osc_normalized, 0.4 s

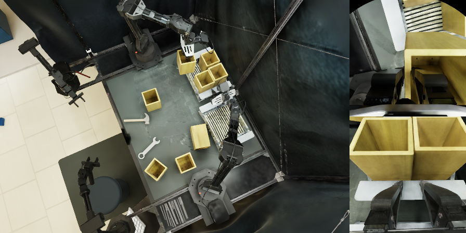R 289 38 100, -1 84 -54, 100 3 2, 30. L 184 272 228, -2 1 -100, -21 -98 -1, 7. Camera -143 -323 1426, 10 22 -97, 91 -41 0

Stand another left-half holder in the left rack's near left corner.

[0.000, 0.000, 0.000, 0.000, 0.000, 0.000, -0.12, 0.134, -0.036, -0.045, 0.001, -0.006, 0.170, 1.00]
